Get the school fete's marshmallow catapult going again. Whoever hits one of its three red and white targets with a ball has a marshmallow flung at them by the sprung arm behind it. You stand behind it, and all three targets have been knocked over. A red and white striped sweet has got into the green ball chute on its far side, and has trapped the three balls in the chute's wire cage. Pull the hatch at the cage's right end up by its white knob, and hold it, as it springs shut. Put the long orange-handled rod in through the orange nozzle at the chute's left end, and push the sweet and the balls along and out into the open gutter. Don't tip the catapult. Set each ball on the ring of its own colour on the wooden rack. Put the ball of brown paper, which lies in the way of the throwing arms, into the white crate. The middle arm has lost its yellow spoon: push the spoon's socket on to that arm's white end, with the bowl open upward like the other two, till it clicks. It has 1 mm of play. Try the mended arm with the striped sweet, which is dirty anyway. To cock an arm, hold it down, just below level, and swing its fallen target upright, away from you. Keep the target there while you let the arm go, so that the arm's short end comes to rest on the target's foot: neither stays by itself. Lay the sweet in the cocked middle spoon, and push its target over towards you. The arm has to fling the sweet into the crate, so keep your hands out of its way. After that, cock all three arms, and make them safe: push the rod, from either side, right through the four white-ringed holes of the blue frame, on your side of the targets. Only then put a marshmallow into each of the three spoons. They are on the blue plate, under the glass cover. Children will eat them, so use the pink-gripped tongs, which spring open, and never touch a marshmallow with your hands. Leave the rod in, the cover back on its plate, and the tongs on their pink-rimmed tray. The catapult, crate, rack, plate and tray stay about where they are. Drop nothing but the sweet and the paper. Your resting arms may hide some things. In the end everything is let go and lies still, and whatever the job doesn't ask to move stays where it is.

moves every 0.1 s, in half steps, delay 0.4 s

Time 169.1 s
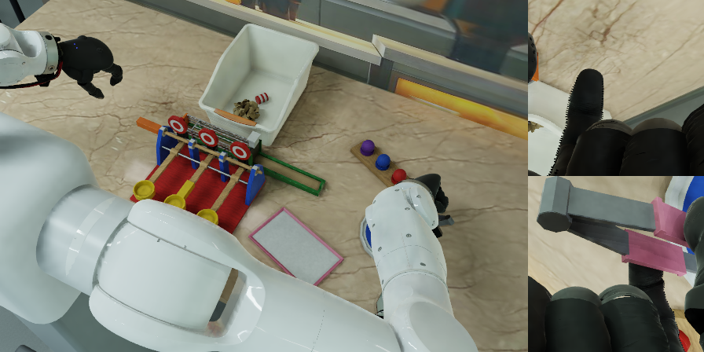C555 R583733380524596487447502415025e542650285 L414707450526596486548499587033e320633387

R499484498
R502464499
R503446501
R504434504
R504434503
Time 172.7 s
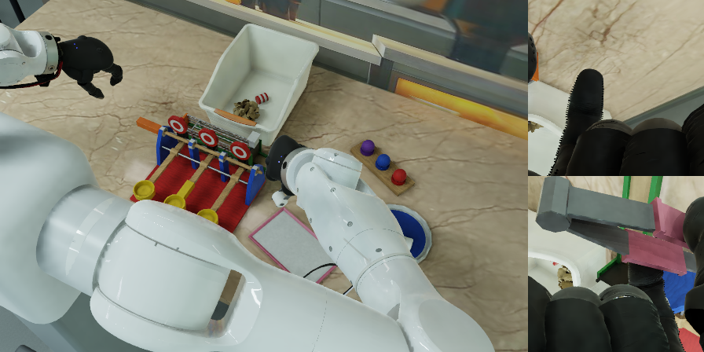C555 R517714393524596514547501412024e544645284 L414707450526596486548499587033e320633387

R439494517501476502490e489530528
R434496515501470502490e488532535
R438496515502476504490
R441496516501476502490
R432498516500472500490
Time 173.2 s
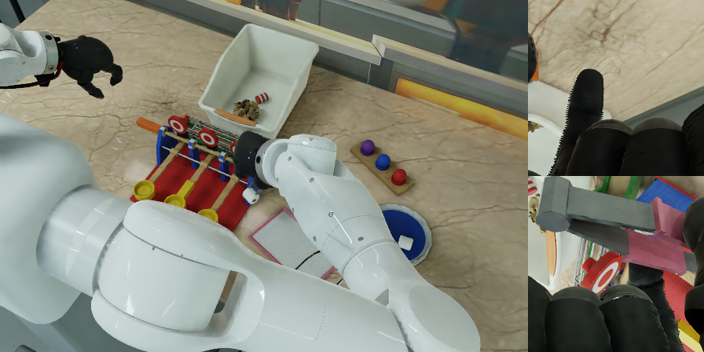C555 R501713396520596519566501425024e543650291 L414707450526596486548499587033e320633387

R441496516501476502490
R438496515501476502490
R435498517500472500490
R438496515501474502490e496496555
R441496516501474502490e495490558
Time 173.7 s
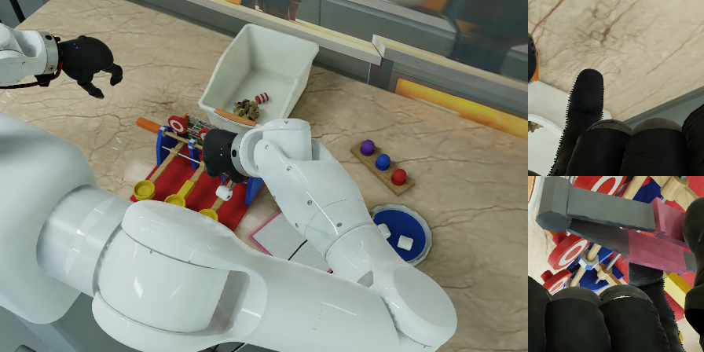C555 R485712399514596523582502443024e540656300 L414707450526596486548499587033e320633387

R436498516499472498490
R441496516500476500490
R438496515501474502490
R435500517500470500490e484482571
R440500514500476500490e486476567
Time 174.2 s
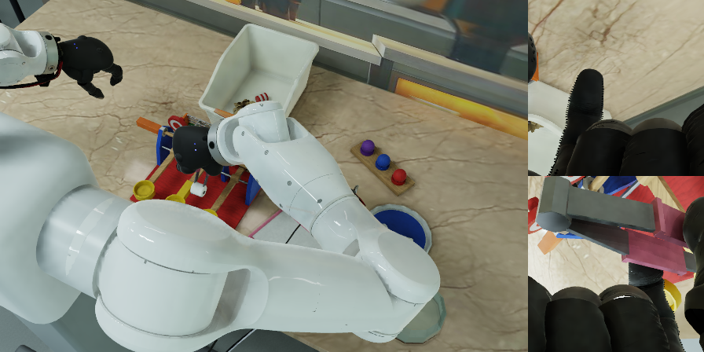C555 R470712402508596526593502464024e538657312 L414707450526596486548499587033e320633387

R442498518502476499490
R435500517502470499490
R440498514502474499490
R443500515500476500490
R444502514500476500490e465474564
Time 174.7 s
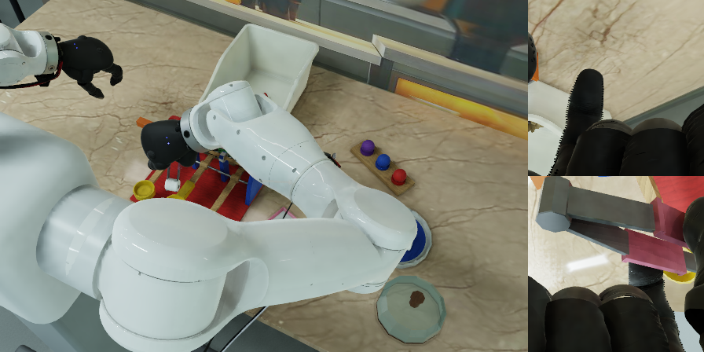C555 R455712405501596527599503486024e534655328 L414707450526596486548499587033e320633387

R446502513500478500490e465470560
R465500511501484497490
R481512507501492497490
R488522504
R491526500500496500490
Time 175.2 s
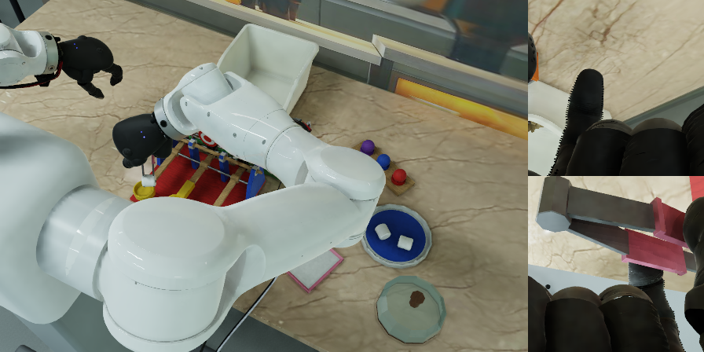C555 R441712408495596527600503508024e526651342 L414707450526596486548499587033e320633387

R493522499
R496514500
R497514499
R497516499
R498518496e496496506
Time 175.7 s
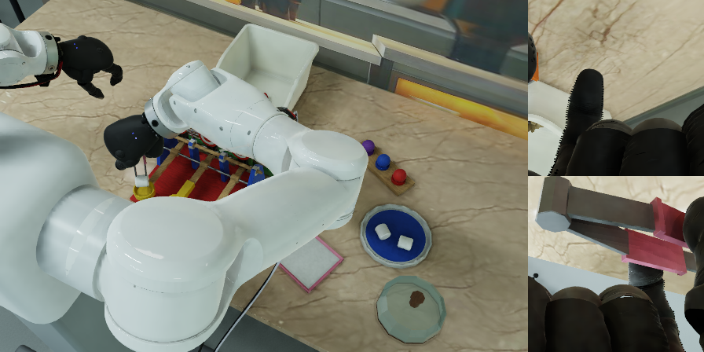C555 R436715410494596527599502515024e522650347 L414707450526596486548499587033e320633387

R498512496e496494506
R504504503499498498514
R501500506
R500500504500500500495
R498500501500500500491
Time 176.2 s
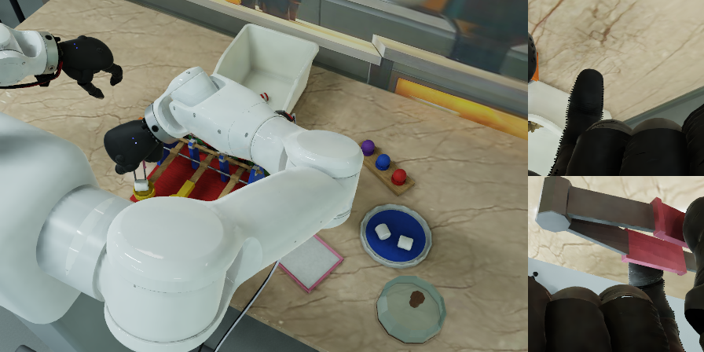C555 R436718409493596527599503515024e521650348 L414707450526596486548499587033e320633387

hold
hold
hold
R501500502500500500511
R500500504500500500511
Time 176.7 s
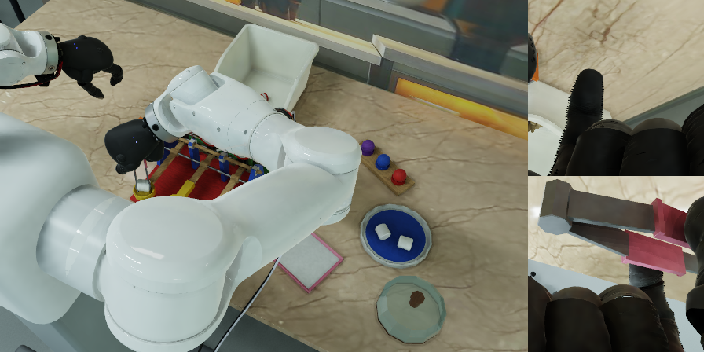C555 R436718410494596527599502515026e521649349 L414707450526596486548499587033e320633387

R500500504500500500505
hold
R503472501
R505444502500502500500
R532452497503514501500
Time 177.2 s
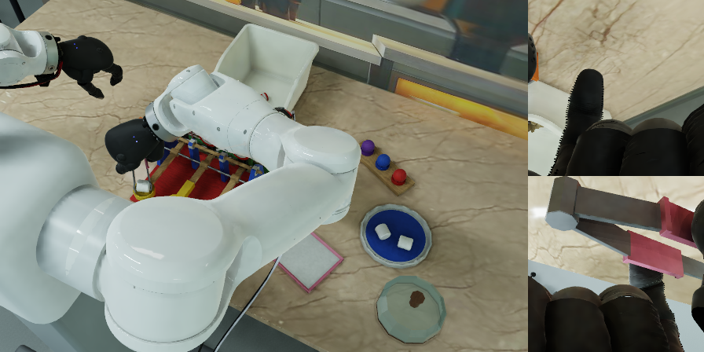C555 R436718410494596527599502515031e521649349 L414707450526596486548499587033e320633387

R561478488503524501500
R570496479498524501500
R567498478498524501500
R570500479500526500500e548492438
R569502477500526500500e544488440
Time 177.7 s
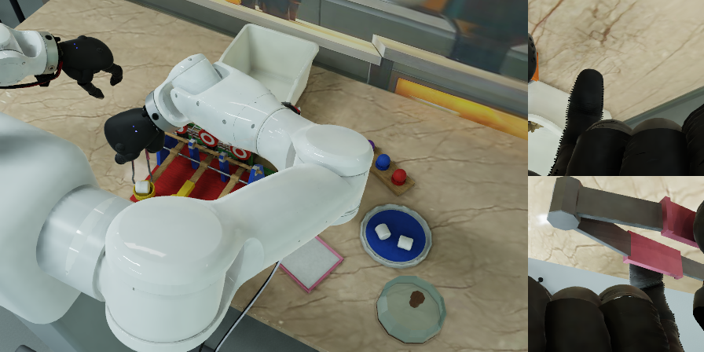C555 R439711410495596528600502509032e525647346 L414707450526596486548499587033e320633387

R572502478499526498500
R572502478499526498500
R567502478500524500500
R567502478500526500500
R572502478500528500500
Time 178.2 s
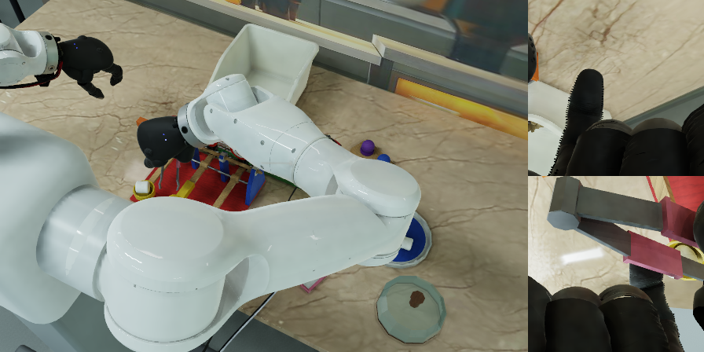C555 R456710406501596528599502486032e537647331 L414707450526596486548499587033e320633387

R567502478498526501500
R569504477498526501500
R571504476500526500500
R567504478500524500500
R567504478500526500500
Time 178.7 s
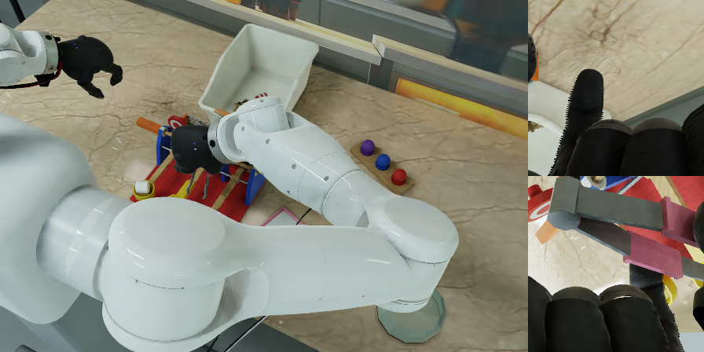C555 R473711401508596526593502464032e543645315 L414707450526596486548499587033e320633387

R570504479500528500500
R566504476499526498500
R566504476499526498500
R569504477500526500500
R567506478500524500500
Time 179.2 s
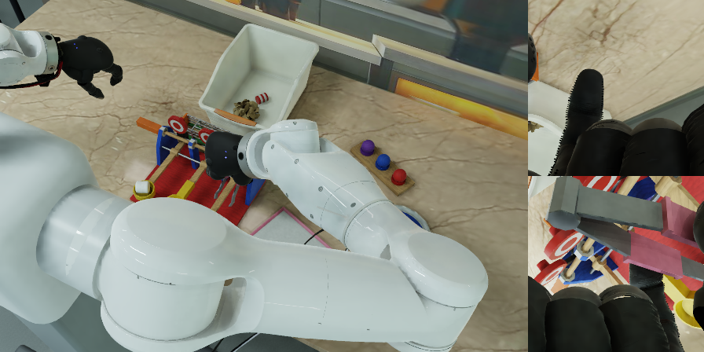C555 R490711396513596524583503444032e547641301 L414707450526596486548499587033e320633387

R569506477499526498500
R569506477497528499500
R565506479498524501500
R567506478500524500500
R573508477499528498500
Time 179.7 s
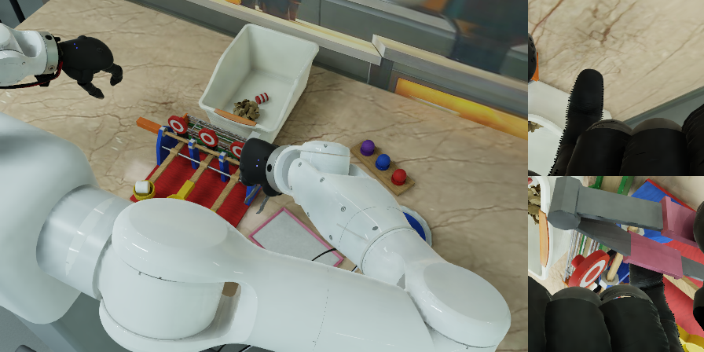C555 R506712391518596521568503427032e547636289 L414707450526596486548499587033e320633387

R569508477499526498500
R567508478499526498500
R572508478499528498500
R569510477500526500500
R569510477500526500500
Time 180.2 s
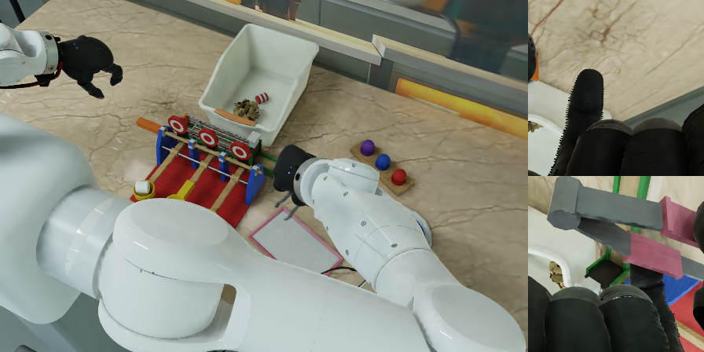C555 R523714386522596515549503413032e547632282 L414707450526596486548499587033e320633387

R570512474497526499500
R566512476497524499500
R567512478497526499500
R571514476499528498500
R566512476499526498500
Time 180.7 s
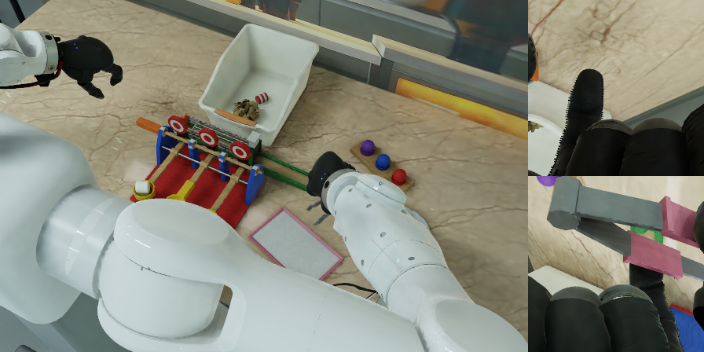C555 R539715382525596510528503404032e546629277 L414707450526596486548499587033e320633387

R565514474498526501500
R569514477498526501500
R568514475499524498500
R566514476499526498500
R566516476497526499500
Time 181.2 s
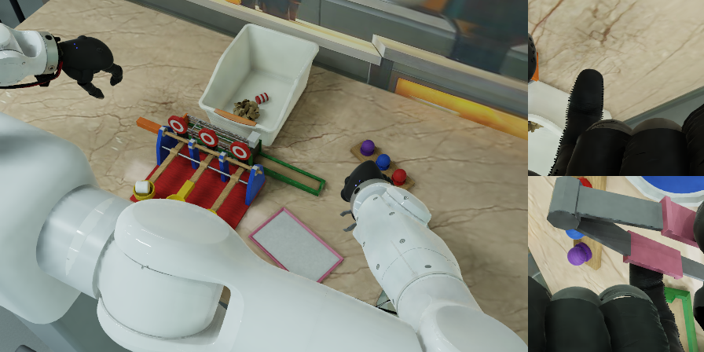C555 R556718377527596504505503400032e545628275 L414707450526596486548499587033e320633387

R560514481497522499500
R537510489500514500500
R529508490500512500500
R529510490500512500500
R530510489500512500500
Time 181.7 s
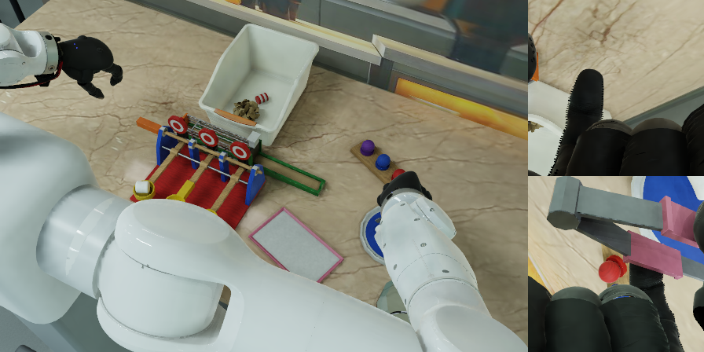C555 R573721372527596497483502402032e545628275 L414707450526596486548499587033e320633387

R524508490498510501500
R520506490498508501500
R515504495500506500500
R515504495500506500500
R515504495500506500500
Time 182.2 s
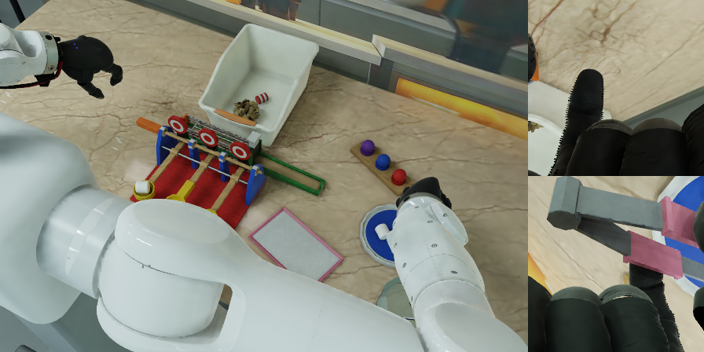C555 R580722370527596495472502404032e546629276 L414707450526596486548499587033e320633387

R515504495499506498500
R512504496e498510496
R505502497e498510496
R501506493
R499506494
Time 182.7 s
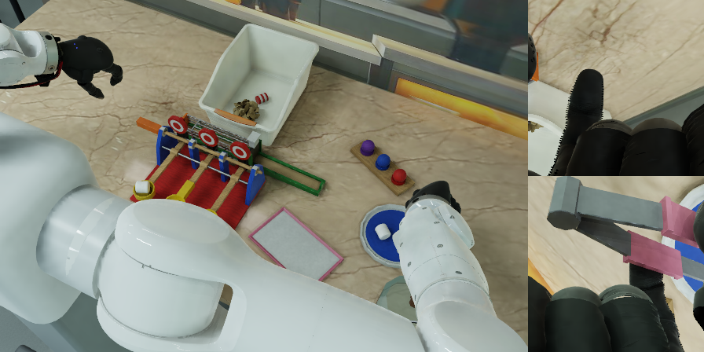C555 R584723368526596493467502406032e546630277 L414707450526596486548499587033e320633387

hold
hold
hold
R498518501504500503500
R495534503507500505500
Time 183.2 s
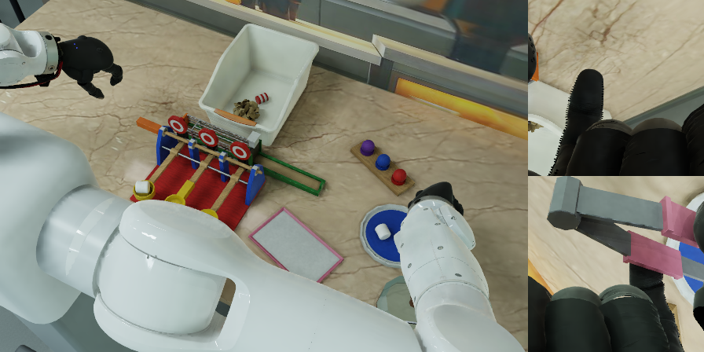C555 R585724368527596493466502406032e545631276 L414707450526596486548499587033e320633387

R493542499
R494542496
R496532497
R497524499
R496514502500500500496
R492508502
R490506503500498500491
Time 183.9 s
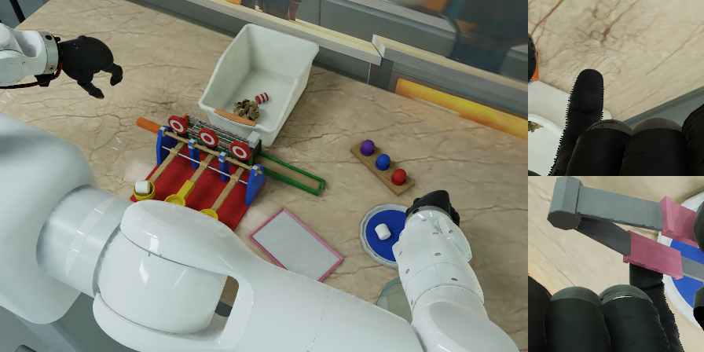C555 R585731368525597495466504406032e545634278 L414707450526596486548499587033e320633387

R488506504498498501492
R490504503498500501489
R492502502500500500491
R495500503501500502493
R496502502501498502493
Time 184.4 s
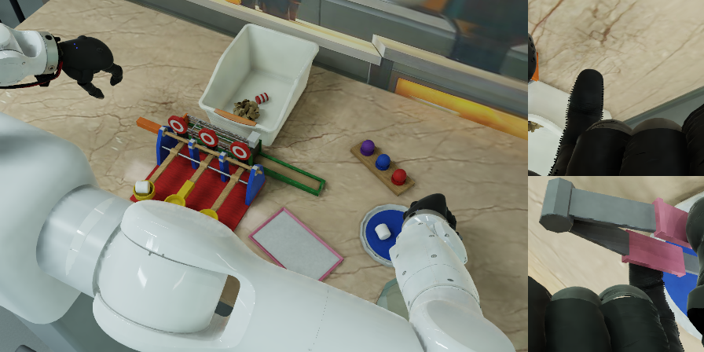C555 R584733369525597495466504406026e545636279 L414707450526596486548499587033e320633387

R498500501500498500493
R500492500
R498486501
R498464501
R501446502
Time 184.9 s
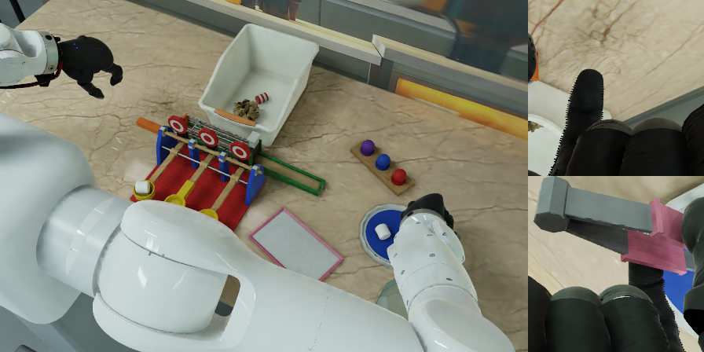C555 R583734369524597495466504406024e545636279 L414707450526596486548499587033e320633387

R504434503
R504434503
R504458503
R504482503
hold
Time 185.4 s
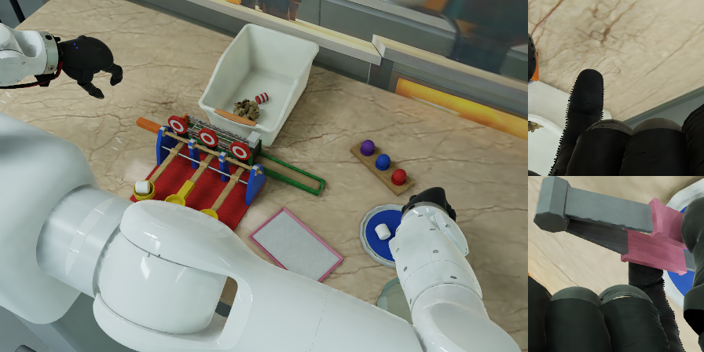C555 R583727369524597494466503406024e545632277 L414707450526596486548499587033e320633387

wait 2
R470496508501494502490
R440494514501488502490
R434496515500486500490
R435498512500486500490
R430498512500484500490
